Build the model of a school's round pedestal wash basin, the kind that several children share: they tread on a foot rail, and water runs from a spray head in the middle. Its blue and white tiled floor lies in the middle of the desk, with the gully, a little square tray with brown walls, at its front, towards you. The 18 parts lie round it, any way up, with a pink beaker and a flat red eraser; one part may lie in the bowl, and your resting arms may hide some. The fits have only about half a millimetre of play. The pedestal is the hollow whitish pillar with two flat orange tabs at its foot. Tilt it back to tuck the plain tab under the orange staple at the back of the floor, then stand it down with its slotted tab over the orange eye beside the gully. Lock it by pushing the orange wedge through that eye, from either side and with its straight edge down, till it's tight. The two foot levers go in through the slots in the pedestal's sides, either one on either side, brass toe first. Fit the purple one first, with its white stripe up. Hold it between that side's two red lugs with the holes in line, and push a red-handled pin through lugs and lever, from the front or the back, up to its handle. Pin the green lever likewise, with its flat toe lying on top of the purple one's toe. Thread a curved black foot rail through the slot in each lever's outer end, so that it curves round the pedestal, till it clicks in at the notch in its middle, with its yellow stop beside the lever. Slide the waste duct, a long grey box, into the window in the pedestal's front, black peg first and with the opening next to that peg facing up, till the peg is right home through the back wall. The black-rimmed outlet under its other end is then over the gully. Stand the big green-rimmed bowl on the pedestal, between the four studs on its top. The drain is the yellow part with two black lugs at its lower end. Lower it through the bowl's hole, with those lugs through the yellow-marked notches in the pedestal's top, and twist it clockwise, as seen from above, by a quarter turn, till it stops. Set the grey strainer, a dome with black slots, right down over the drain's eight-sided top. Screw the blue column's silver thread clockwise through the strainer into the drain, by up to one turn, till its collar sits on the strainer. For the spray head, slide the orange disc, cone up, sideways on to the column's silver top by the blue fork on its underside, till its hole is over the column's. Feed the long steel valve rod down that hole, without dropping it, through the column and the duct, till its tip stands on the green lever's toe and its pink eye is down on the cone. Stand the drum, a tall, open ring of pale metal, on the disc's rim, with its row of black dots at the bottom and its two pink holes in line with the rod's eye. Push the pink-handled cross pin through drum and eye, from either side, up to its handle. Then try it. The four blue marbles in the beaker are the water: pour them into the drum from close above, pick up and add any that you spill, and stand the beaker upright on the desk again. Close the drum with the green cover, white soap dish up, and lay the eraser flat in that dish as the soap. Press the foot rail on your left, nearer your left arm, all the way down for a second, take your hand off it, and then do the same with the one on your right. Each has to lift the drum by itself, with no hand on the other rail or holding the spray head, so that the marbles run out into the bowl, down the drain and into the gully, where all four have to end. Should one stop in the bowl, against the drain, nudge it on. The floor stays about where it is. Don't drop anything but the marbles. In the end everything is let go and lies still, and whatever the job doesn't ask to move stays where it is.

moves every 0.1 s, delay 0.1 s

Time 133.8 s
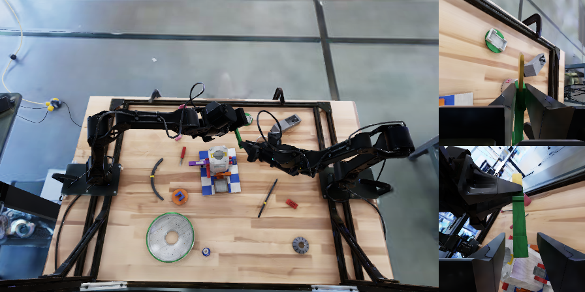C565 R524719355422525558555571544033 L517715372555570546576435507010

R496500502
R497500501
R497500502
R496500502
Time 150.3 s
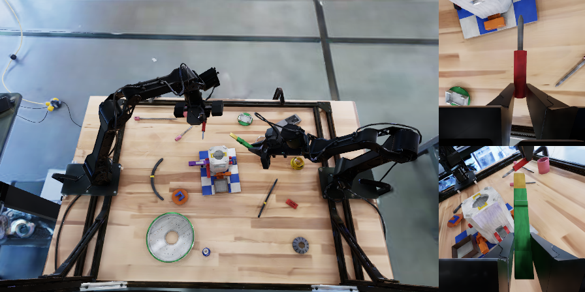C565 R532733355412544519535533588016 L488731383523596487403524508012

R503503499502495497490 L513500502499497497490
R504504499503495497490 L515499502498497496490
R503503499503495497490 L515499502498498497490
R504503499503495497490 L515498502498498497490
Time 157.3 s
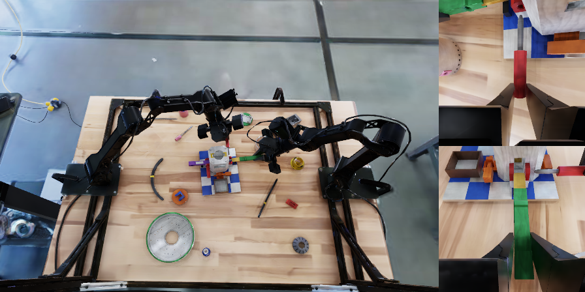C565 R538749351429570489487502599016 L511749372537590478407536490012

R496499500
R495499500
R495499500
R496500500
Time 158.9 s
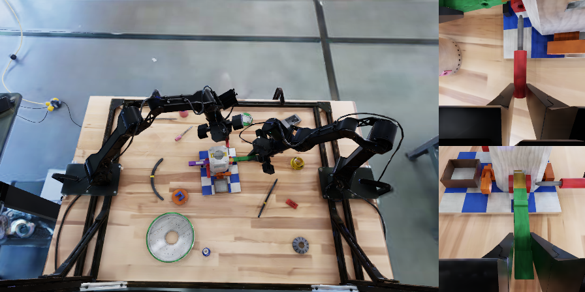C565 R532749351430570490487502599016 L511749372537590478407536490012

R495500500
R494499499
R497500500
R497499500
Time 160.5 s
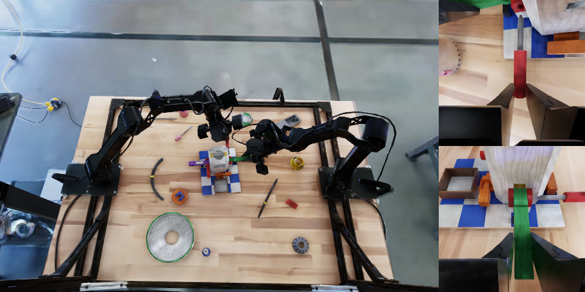C565 R526749350430570489487502599016 L511749372537590478407536490012

R495500500
R496499500
R496500500
R496500500
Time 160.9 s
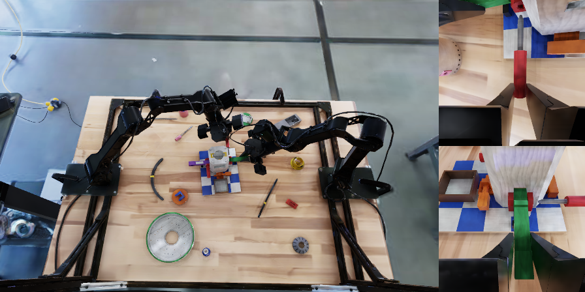C565 R524749350430570489487502599016 L511749372537590478407536490012

R496501500
R495500500
R496500500
hold
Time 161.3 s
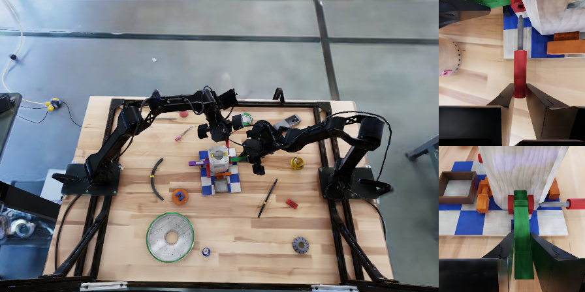C565 R523750350430570490487502599016 L511749372537590478407536490012

hold
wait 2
L500500499499500501490
L501499496499500502490
L500500495
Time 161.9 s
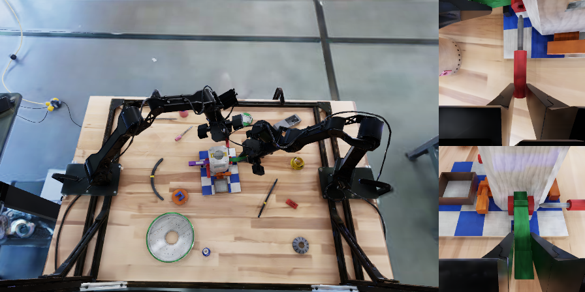C565 R523750350430570490487502599016 L511749372536591478407535490012

L501500494
L501500495
L500500496
L500500497
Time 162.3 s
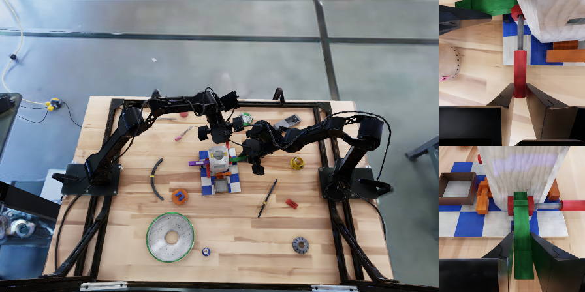C565 R523750350430570490487502599016 L511749370535591478406534490012

L501500495
L501500494
L500500495
L500500496
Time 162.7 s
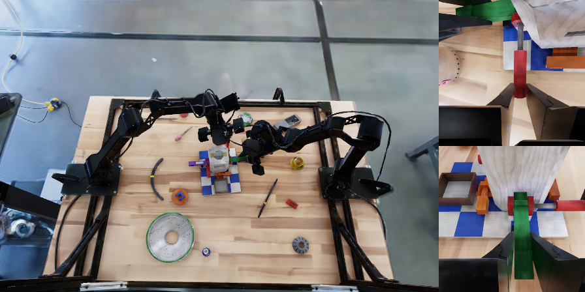C565 R523750350430570490487502599016 L511749368535591478406534490012

L501500496
L501500496
L500501496
L500501495
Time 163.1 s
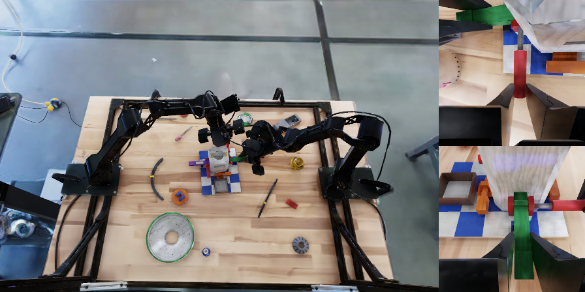C565 R523750350430570490487502599016 L511749367535591478407534490013

L501499494
L501500493
L500500496
L500500496
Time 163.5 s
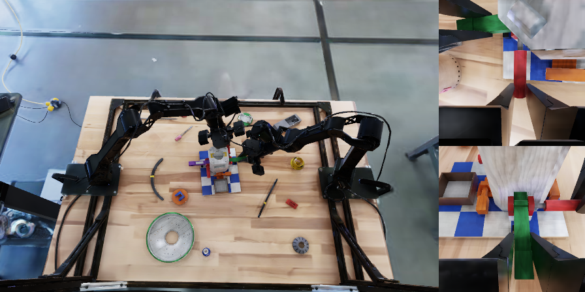C565 R523750350430570490487502599016 L511749365535591478407534490012

L500500495
L501500494
L500501495
L500501495
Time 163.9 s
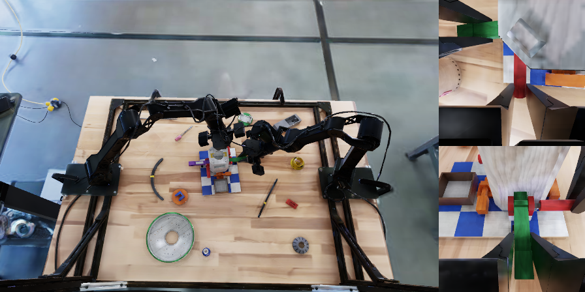C565 R523750350430570490487502599016 L512749363535591478407534490012

L500501495
L500500494
L500501494
L501501495
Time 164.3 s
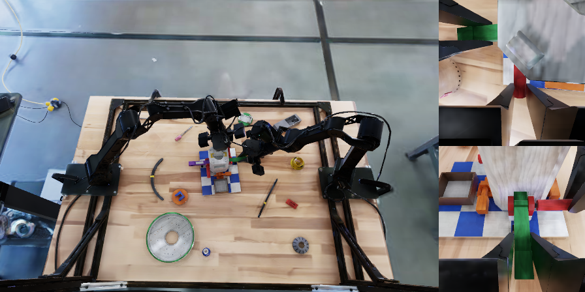C565 R523750350430570490487502599016 L512749362536591479407534490013

hold
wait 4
R499499500500500500514 L500500499500500500514
R500499500500500500509 L500500499500500500510
R500500500500500500507 L499500500500500500507
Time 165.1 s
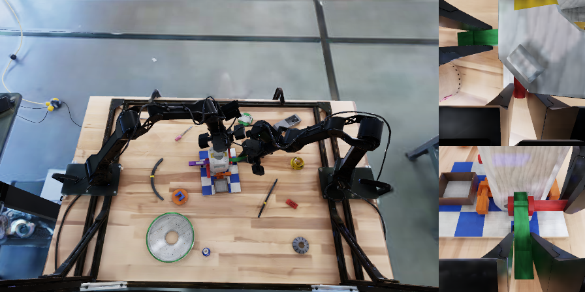C565 R522750350430570490487502599025 L512749360535591478406534490022

hold
hold
hold
hold
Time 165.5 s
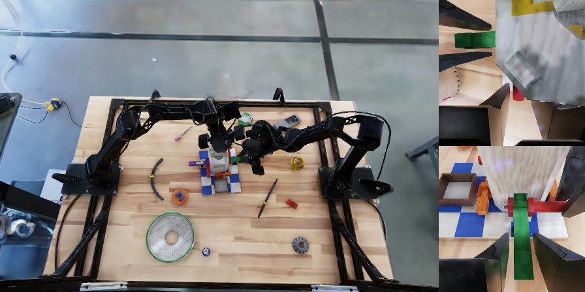C565 R522750350430570490487502599025 L512749361535591478406534490022

hold
R504497501 L499495501
R508493501 L497492502
R516485501 L494479504499499501500
R522479500500498501500 L491468505499497501500
R518485497500495501500 L493471504500496500500
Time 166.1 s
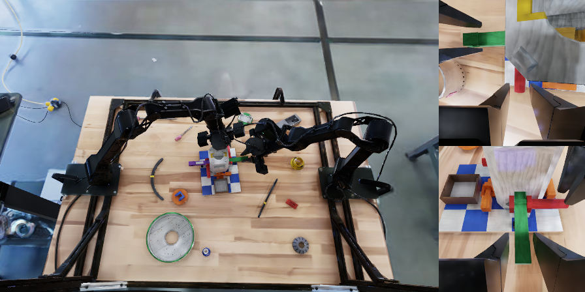C565 R528744350429570489487502599025 L509742362534591478406533488022

R510492494499494501500 L494481502499496500500
R506496493499494501500 L495486501499496500500
R506496493499494501500 L495485500499496500500
R506497493500494501500 L495485501499495500500
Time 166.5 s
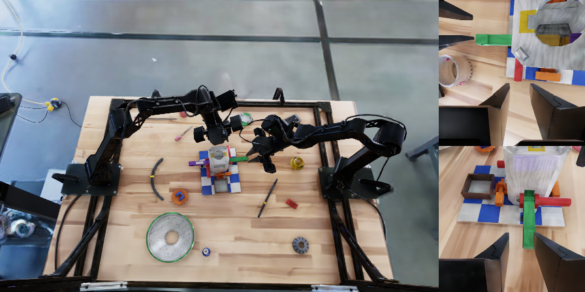C565 R531742347430569482478503598025 L508735363536591479407533483022

R506496494500494501500 L495487501499495500500
R506498493500494501500 L494488501499495500500
R506498493500494501500 L493487499499495500500
R506499492499493500500 L492488499499494500500
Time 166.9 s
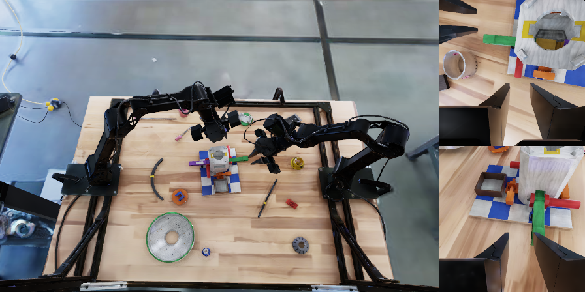C565 R533741344430568476470503595025 L505729363538591480409533476022

R505498492499493500500 L492487499499494500500
R505498492500493501500 L492487499498494500500
R505499493500494501500 L492488499498495500500
R505498492500494501500 L492489499498494500500
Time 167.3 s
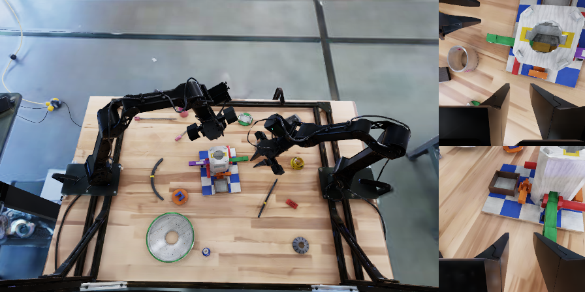C565 R535741341433567469461504592025 L502724363539590482411532468022

R506499492500493501500 L491490498498493500500
R506499491499492501500 L490490498498493500500
R507499491499492501500 L489489497498493500500
R507499491500493501500 L489490498498493500500
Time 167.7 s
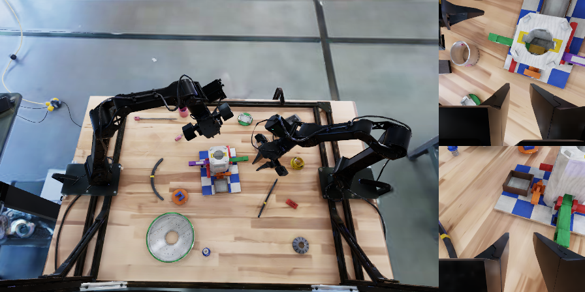C565 R538740337436566462452505588025 L499720362541590483414532459022

R504499494500495501500 L493492499499495500500
R505499493500494501500 L492493498498494500500
R506498492500493501500 L490491497498493499500
R507498491500492501500 L488491496497492500500
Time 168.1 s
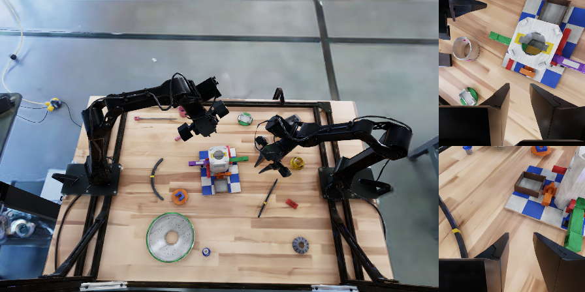C565 R540740334438565456445504583025 L495716361543589485418531451022

R507498490499492501500 L489491496497493500500
R506498491499492501500 L490492496498493500500
R506498491499492502500 L489493496498492500500
R507498490499492502500 L488493495497492499500
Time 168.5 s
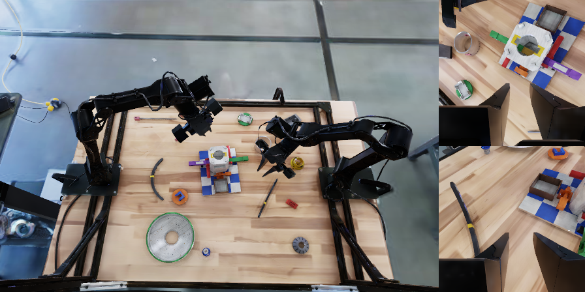C565 R542739330443564449436504577025 L491713360544589486424529442022

R507499490499492502500 L488493495497492499500
R507498490499492501500 L487494495497492499500
R507499491499493501500 L489494495498494499500
R506498492500494502500 L489495495498494500500
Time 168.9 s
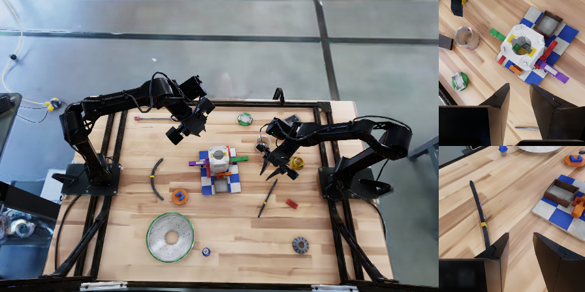C565 R545738326447562442428504569025 L486710358547587488431528433022

R506499492499494502500 L488496494497493500500
R506499492499493501500 L487496494497492499500
R505498492499493501500 L487496494497492499500
R505499493500495501500 L489496495498493500500
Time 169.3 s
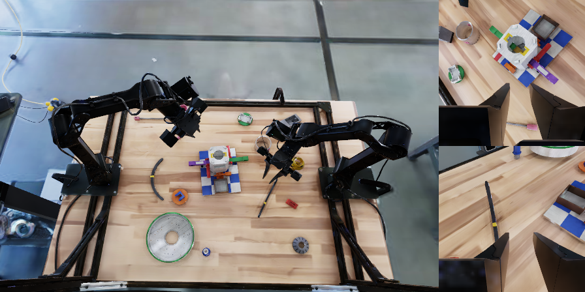C565 R547738323452560437422503562025 L481708356549587490438526426022

R504500494500496501500 L489497494497493500500
R504500494499496501500 L488498493497493499500
R504500494499495501500 L487498493497492499500
R504500495500495501500 L488498493497492499500
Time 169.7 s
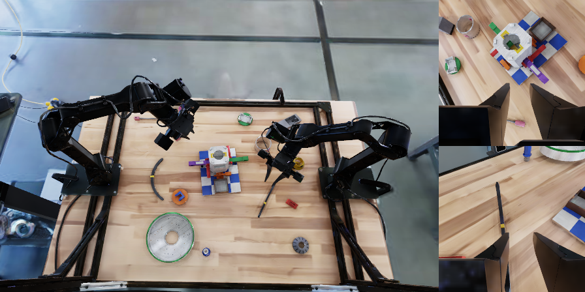C565 R549738320455559433418503558025 L477707354551586491446524419022

R504500495500496501500 L489498494497493499500
R502500496500497501500 L489499494497494499500
R503501496500497501500 L488499493497493499500
R503501496 L487500492497493500500
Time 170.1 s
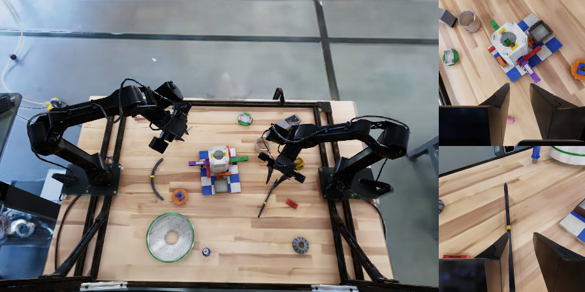C565 R550738318457559431416501553025 L472706351552585493454521414022

R503501496500497500500 L487500493497493499500
R503501496 L488500493497493499500
R502501497500498500500 L488501493497493499500
R502502497 L488501493497493499500
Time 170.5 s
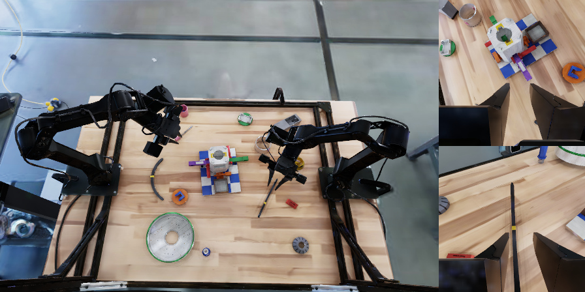C565 R551739317460559430414501551025 L467706349554584495463518409022

R501502497500498501500 L488501492496493499500
R502502498 L488501492496493499500
R501501498500498500500 L488501493497494499500
R501501499 L488502492497494499500
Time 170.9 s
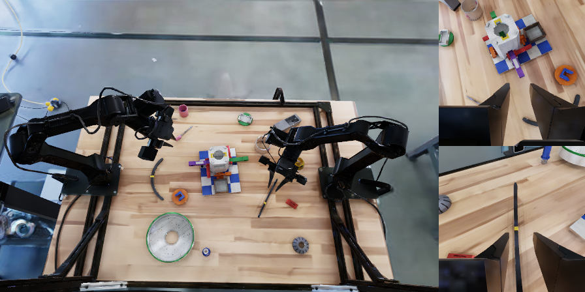C565 R552739316461559429413501549025 L462706346556583496472514405022

L488503492497493499500
L488502492497493499500
L488502493497494499500
L493502496498496499500
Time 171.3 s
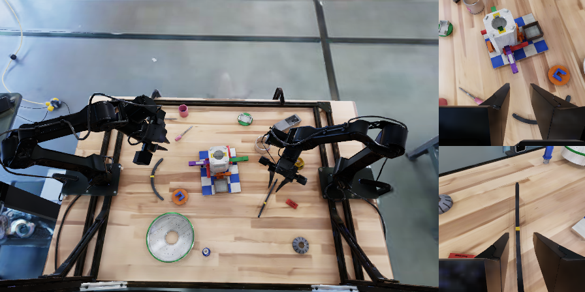C565 R552739316462559429412502548025 L457707343557582498481511402022

L493503496498496499500
L493502495498496499500
L492502494497496499500
L492502495498496499500
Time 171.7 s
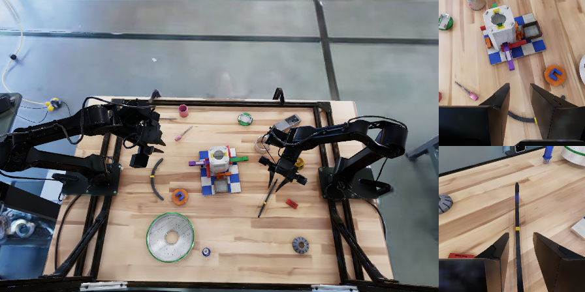C565 R552739316462559429412501548025 L454707341558581498486508401022

L494502497498497500500
L495501497499497500500
L495501497499497499500
L495501497498497499500
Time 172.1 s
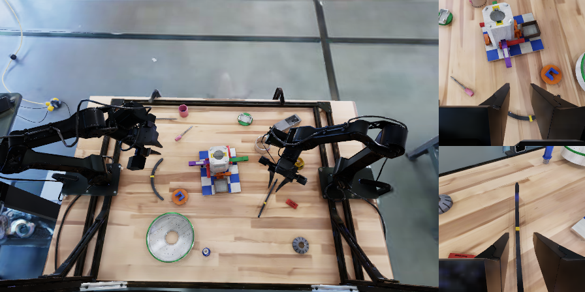C565 R552739316462559429412501548025 L452708340559581499490506401022

L495501497
L496501497499498499500
L497501498
L497501498499498500500
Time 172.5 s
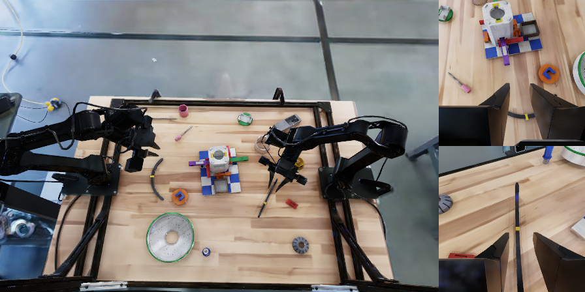C565 R552739316462559429412501548025 L450708339560580499493504400022

L496501498
L496501497499498500500
L496501498499498499500
L496501497498498499500
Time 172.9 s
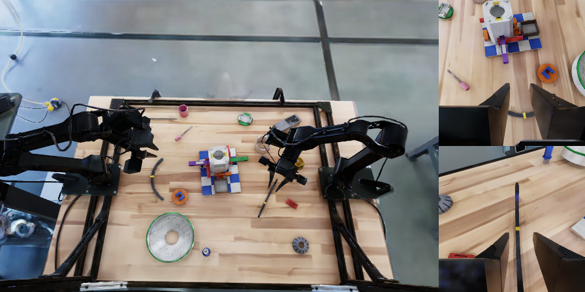C565 R552739316462559429412501548025 L449709338560580500495503400022

L496501498
L496501498499498500500
L496501498
L497501498499498499500
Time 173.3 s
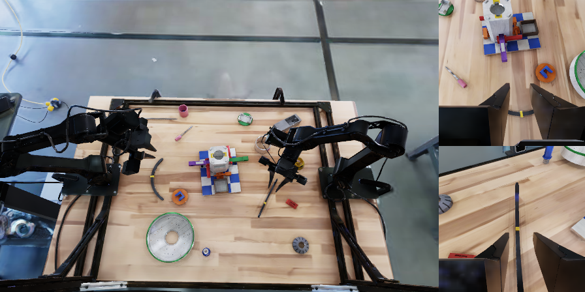C565 R552739316462559429412501548025 L447709337561580500497502400022

L499501499
hold
hold
hold
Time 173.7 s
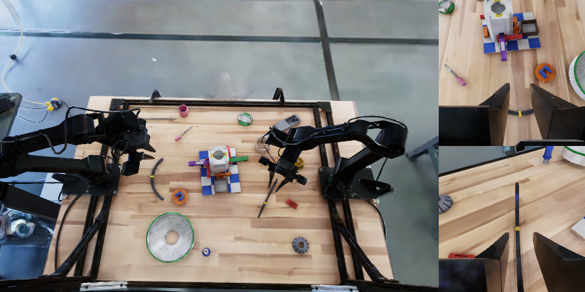C565 R552739316462559429412501548025 L447709337561579500499501400022

R502499504
R504497508
R505495512
R506494513
R506494513
